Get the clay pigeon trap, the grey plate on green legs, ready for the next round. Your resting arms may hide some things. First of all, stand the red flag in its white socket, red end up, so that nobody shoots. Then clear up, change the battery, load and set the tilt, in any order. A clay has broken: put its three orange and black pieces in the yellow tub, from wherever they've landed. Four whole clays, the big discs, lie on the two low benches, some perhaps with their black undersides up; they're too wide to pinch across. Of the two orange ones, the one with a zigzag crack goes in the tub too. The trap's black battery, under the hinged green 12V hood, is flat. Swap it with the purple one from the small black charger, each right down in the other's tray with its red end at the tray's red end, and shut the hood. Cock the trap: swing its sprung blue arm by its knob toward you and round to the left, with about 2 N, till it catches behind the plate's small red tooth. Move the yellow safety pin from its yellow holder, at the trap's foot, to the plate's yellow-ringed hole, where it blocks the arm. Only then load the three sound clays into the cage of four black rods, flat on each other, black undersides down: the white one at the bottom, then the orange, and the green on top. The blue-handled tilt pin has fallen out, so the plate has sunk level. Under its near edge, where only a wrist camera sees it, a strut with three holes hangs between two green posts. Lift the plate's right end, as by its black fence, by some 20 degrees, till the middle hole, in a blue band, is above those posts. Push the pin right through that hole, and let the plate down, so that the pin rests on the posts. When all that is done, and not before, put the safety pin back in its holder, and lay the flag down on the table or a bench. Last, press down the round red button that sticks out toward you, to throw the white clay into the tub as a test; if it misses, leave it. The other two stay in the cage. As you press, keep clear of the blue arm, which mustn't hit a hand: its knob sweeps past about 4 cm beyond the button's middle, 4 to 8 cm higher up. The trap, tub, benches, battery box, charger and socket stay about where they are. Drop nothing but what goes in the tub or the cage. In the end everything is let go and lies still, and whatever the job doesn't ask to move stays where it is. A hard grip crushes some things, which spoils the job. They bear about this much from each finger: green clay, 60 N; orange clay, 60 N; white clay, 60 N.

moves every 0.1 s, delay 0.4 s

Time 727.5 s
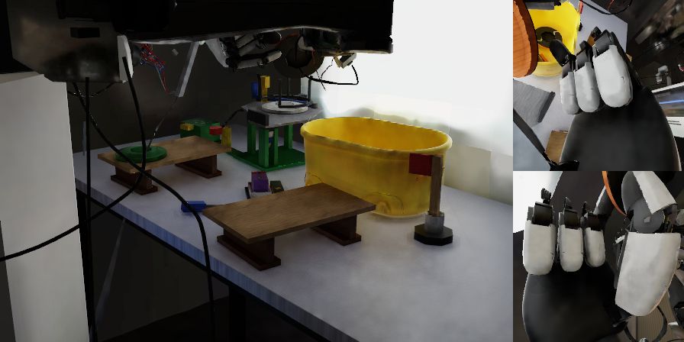C518 R521533572460561569495573432009 L505536573589543516497539408042

L505501500
L502501499
L501500499
hold
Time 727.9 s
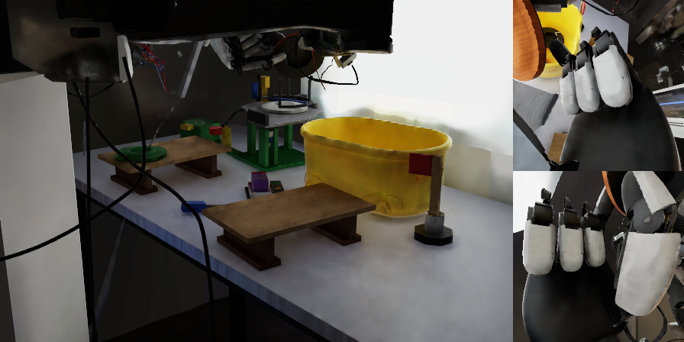C518 R521533572460561569495573432009 L508537574589543516497539408042

hold
L501500500500500500460
L501500500500500500460
L501500500500500500468
L500500500500500500488
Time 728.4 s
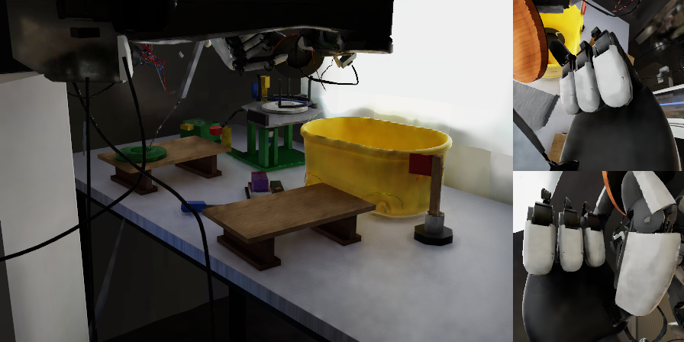C518 R521533572460561569495573432009 L508537574589543515497539408042

L500500500500500500492
L500500500500500500492
L500500500500500500492
hold
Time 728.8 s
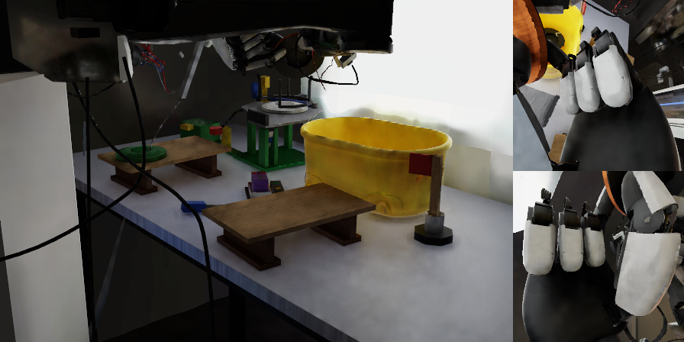C518 R521533572460561569495573432009 L508537574589543515497539408012

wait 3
R500500500500500500539
R500500500500500500539
R500500500500500500531
R500501500499500500518
R506489493499500500511
R513477486500501500508
R515478486501502499506
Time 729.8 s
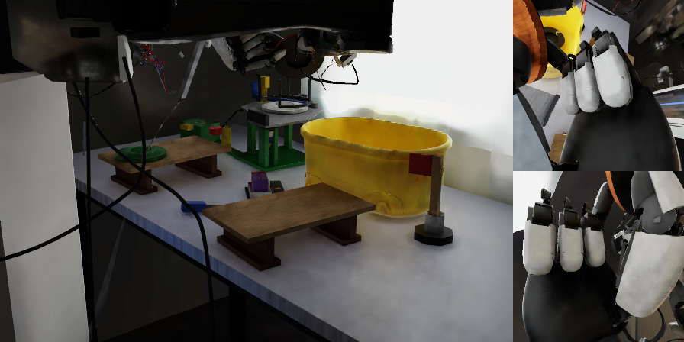C518 R521532573460560569495574433028 L508538574589543516497540408012

R516485477497503500506
R512492468492503500505
R511494470493504500505
R510502468492505500505 L497499506505500500492
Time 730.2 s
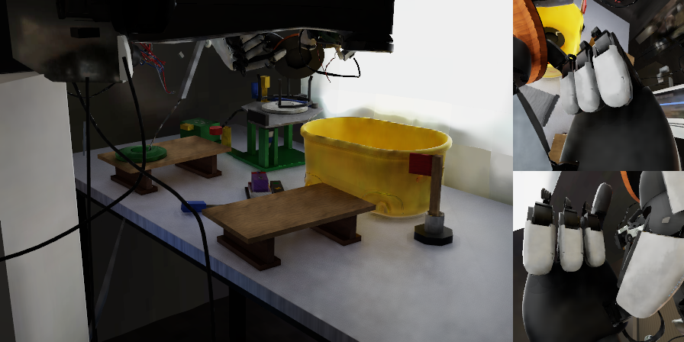C518 R522527571459560569495574433037 L508538574589543516497540408012

R505512465490505501505 L495499513510500500492
R503518462487506501505 L493498516513500500492
R503513473491505501505 L495498513509499500492
R502512473492505501500 L495498513508499499492
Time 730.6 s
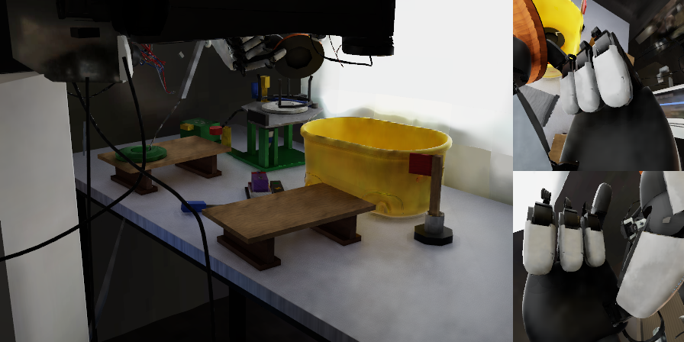C518 R526524561461565565493569428038 L508538574589543516497540409012

R500516469490505501500 L494499515510500500492
R498520464488505502500 L493500518512500500492
R500514474491504501500 L495499513508500500492
R500514474491504501500 L496500513508499500492
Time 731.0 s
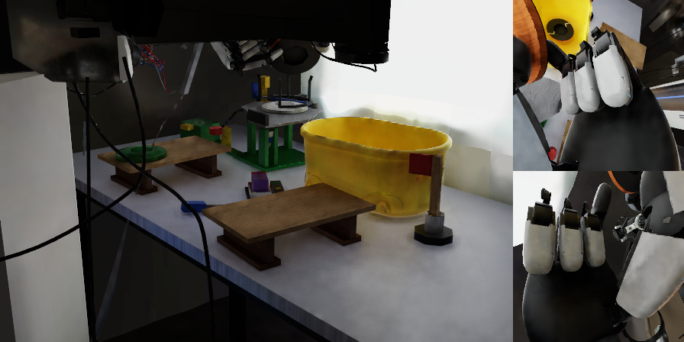C518 R527530550465573558487557419038 L507537579589540522497553415012

R499517470490505501500 L495501515510499501492
R498520464488505501500 L495502517512499501492
R501515473492504501500 L496501512509499501492
R499514474492504502500 L497502512509500501492
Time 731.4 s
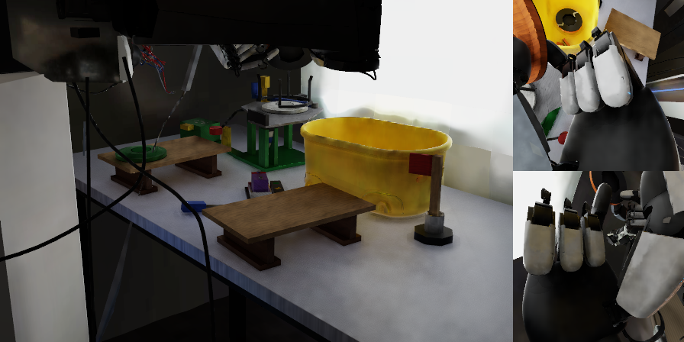C518 R527535540466579550482547414038 L505537583589538526496563422012

R498517470490505502500 L496503514510500501492
R497520464488506501500 L496505516512500502492
R499514474492504500500 L497503512508499502492
R499513474492504501500 L498503512508499502492
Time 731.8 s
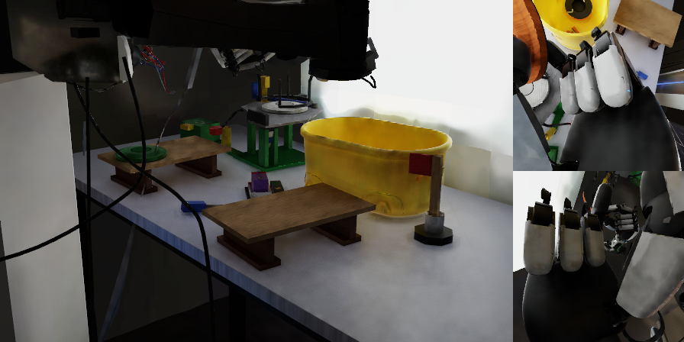C518 R526541530468585542477536409038 L503538589588536531495572431011

R498516469490505501500 L499504513510499502492
R497519463487505502500 L499506516512499503492
R498513474491504501500 L499504510508500503492
R498512474492504502500 L501505509508500503492
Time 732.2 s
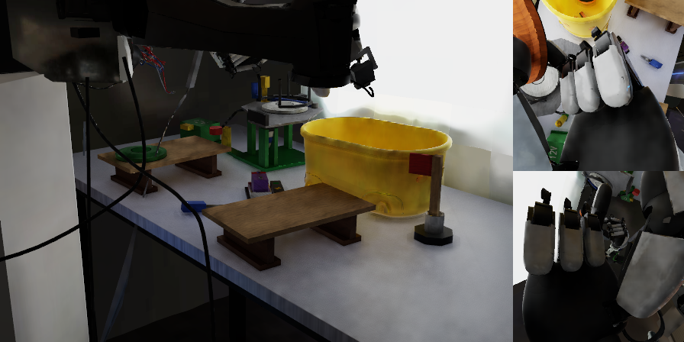C518 R525547520469589533472524407038 L502540593587534535493580441011

R497514470490504501500 L502506511510500503492
R496516467489505502500 L502506513510500504492
R498513473491504501500 L501505510508500503492
R499507485496502500500 L502506512510500504492
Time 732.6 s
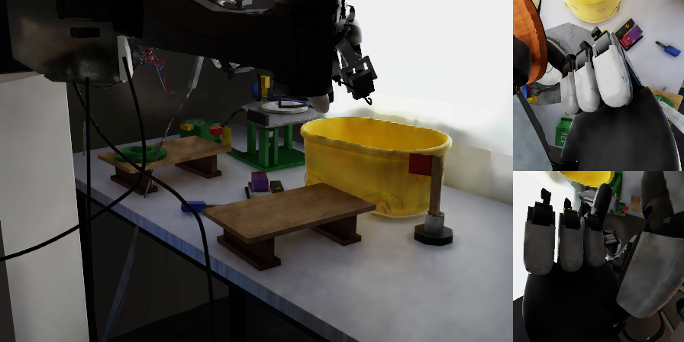C518 R525553509469592523467512406038 L501542598586532540490587451011

R499503494 L503508513511500505492
R499501498 L504508513511500505492
L503505508507500503492
L503505506506500503492
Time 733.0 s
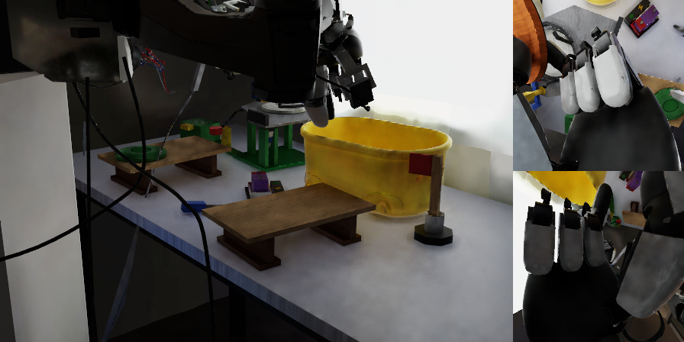C518 R524557500468594514463501407038 L501544602584531544486591462011

L503505506506500503492
L503505507506500503492
L503505506505500503492
L503505506506500503492
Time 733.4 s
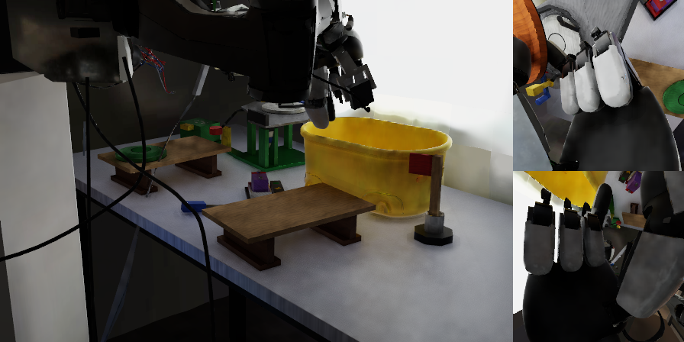C518 R524557499469594514462501407038 L502547606583530547481594473011

L503505506506500503492
L502503504504500502492
L502501502
L501500502
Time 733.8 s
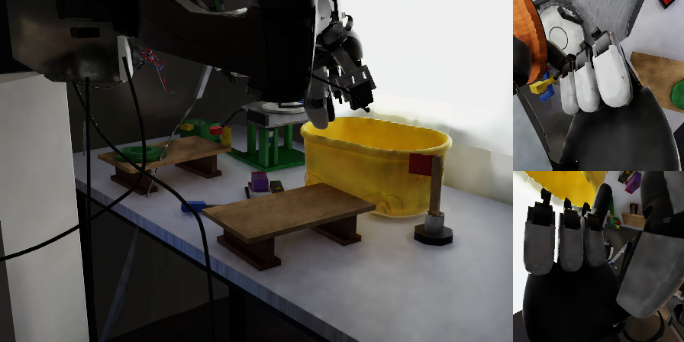C518 R524557499468594514462501407038 L503548608582530549477595480011

hold
hold
hold
hold
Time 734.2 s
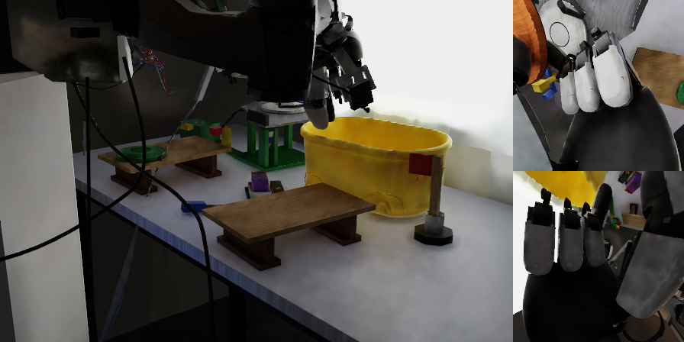C518 R524557499468594513462501407038 L503549609581530550475595484011

hold
hold
L500500500498502500492
L500500500496504501492
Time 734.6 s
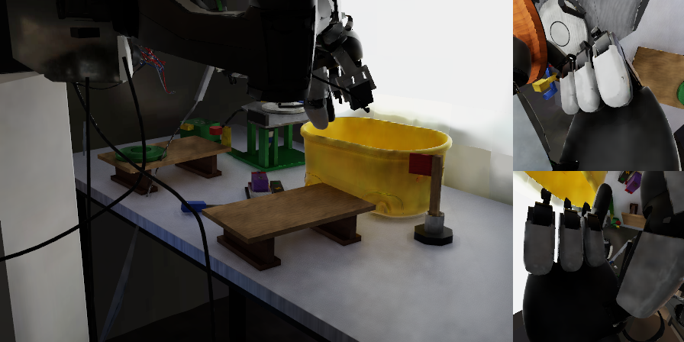C518 R524557499468594513462501407038 L503549610581530550475595484011

L499500501497502501492
hold
L501506500
L501513499
L500517499
L499517500
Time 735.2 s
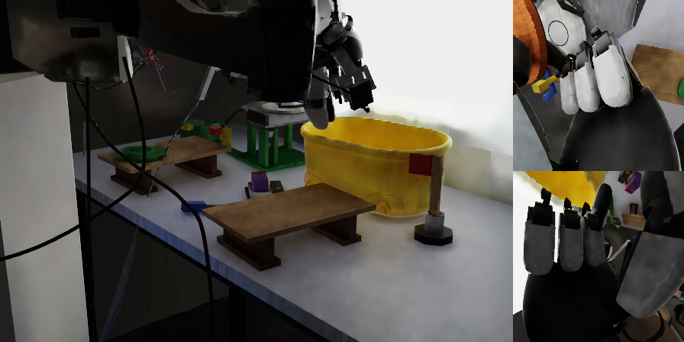C518 R524557499468594513462501407038 L503550610582532547473595482011

L499518500
L499517500
L499513500
L500510500
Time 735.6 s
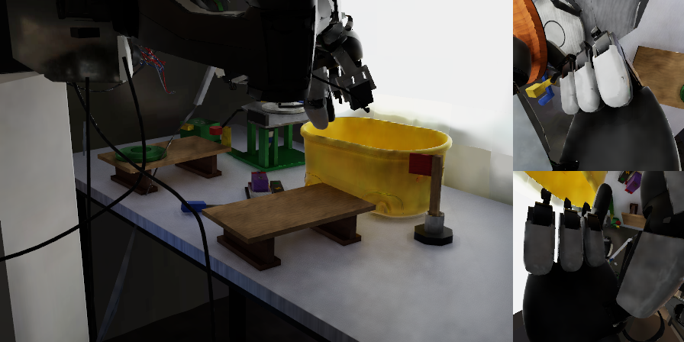C518 R524557499468594513462501407038 L504554610582532547473595482011

L500509500
L500509500
L499508501
L500508501
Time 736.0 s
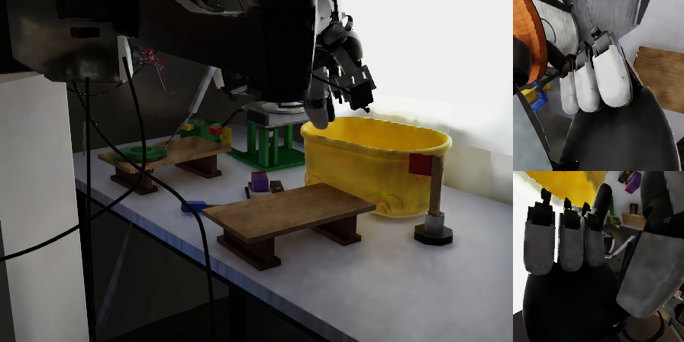C518 R524557499468594513462501407038 L504560610582532546473595482011

L500508500
L500507499
L500503500
hold
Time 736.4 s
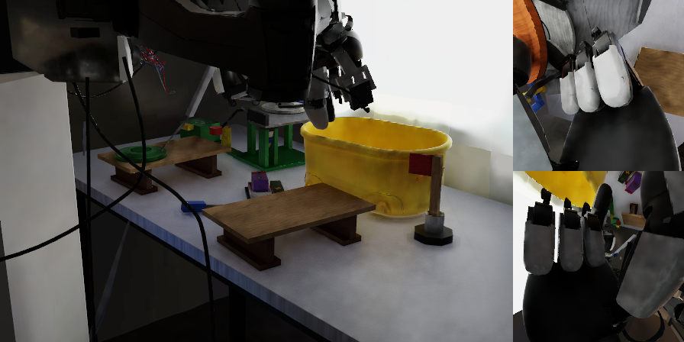C518 R524557499468594513462501407038 L503564610582532546473595482011

hold
hold
L501499500499500500522
L500499500499500500522
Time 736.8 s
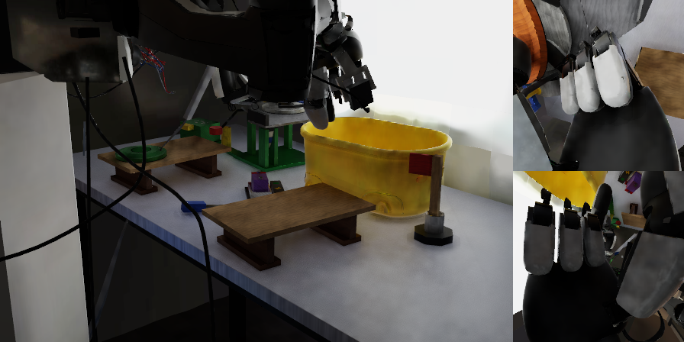C518 R524557499468594513462501407038 L503566610582532547473595482011

L500499500500500500516
L499500499500500500511
L490498494500500500507
L481496488500500500506
L472495485499500501505
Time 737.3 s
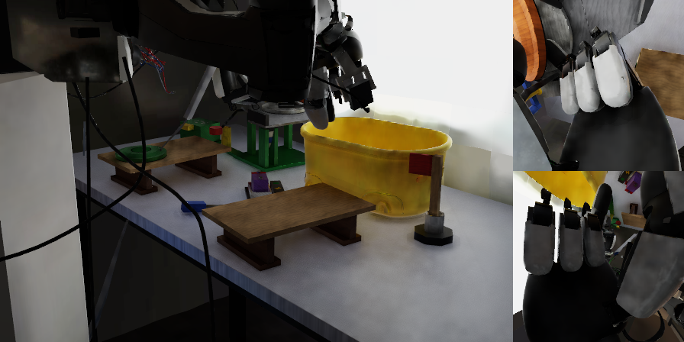C518 R524557499468594513462501407038 L504565610582532547473595482019

L468495486
L463501489495498502500
L460506492491496503500
L457509494489495505500
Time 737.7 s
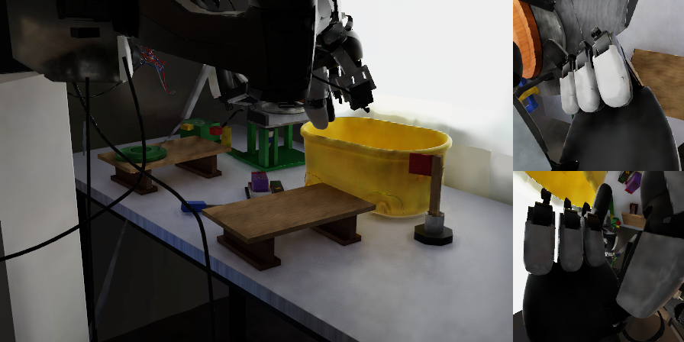C518 R524557499468594513462501407038 L499564606583532546474595481024

L470506498493496504500
L470507497493496504500
L467509494490495505500
L465510493488494506500
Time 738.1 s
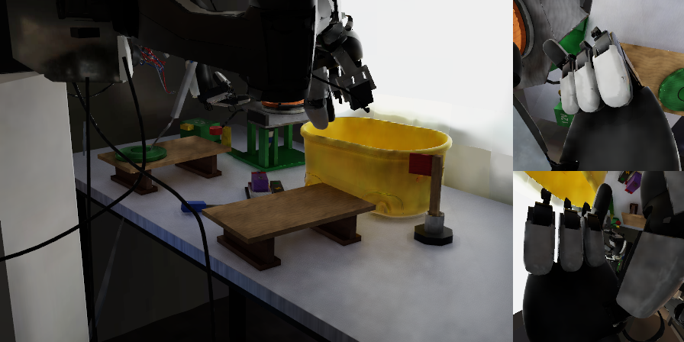C518 R524557499468594513462501407038 L488565601581538545472592473024

L463510495488493507500
L463511493487492508500
L472509495490494507500
L473510494489494508500
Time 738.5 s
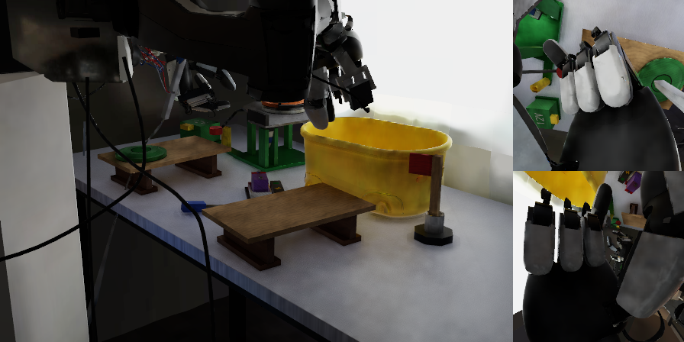C518 R524557499468594513462501407038 L476568598576549543468585459024

L471512491487492509500
L467515489485491512500
L466515490485490513500
L467513490485490513500
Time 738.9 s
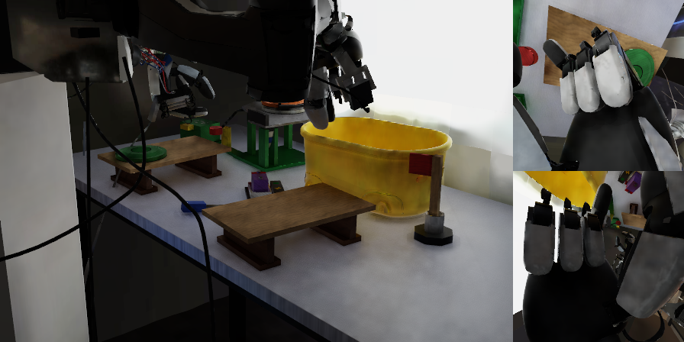C518 R524557499468594513462501407038 L466572596569560540465576445024

L466512489486490513500
L465509489486489513500
L463508489486489514500
L460506492488488514500
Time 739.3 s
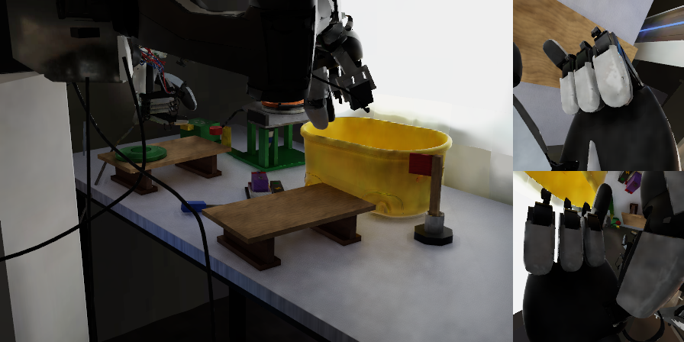C518 R524557499468594513462501407038 L455576591556576533463558428024

L459505494490488514500
L471503497494492511500
L472501497496492511500
L474499497497491510500
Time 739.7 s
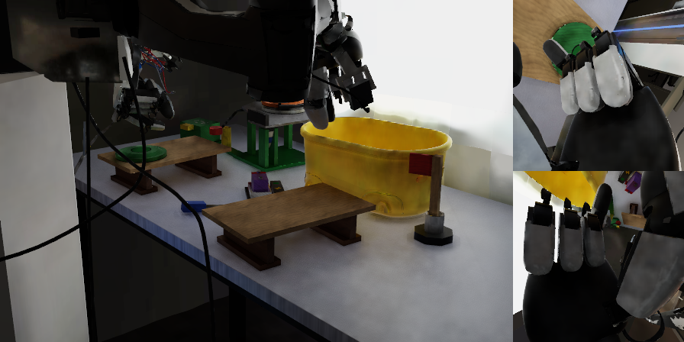C518 R524557499468594513462501407038 L442579586539589524466538414024

L470499497497491511500
L482498497498495507500
L485501498499495506500
L487502497500495504500
